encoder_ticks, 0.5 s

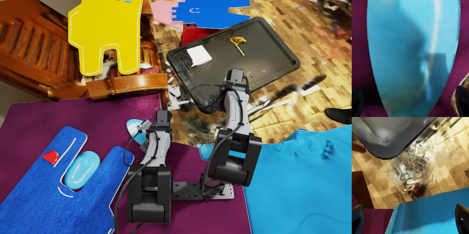R joints -15 86 65 -50 0 0, 318 -175 130, 32 -8 -95, -25 -97 0, 98. L joints -2 68 29 -37 -18 -48, 208 136 35, 24 30 -92, 74 -67 -2, 97. Camera -104 29 838, 48 1 -88, -2 -100 -2
1878,3021,2786,1475,2044,2046,98,2022,2822,2375,1630,1844,1503,97

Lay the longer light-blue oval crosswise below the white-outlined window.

1878,3021,2786,1475,2044,2046,98,2040,2856,2347,1695,1862,1525,98
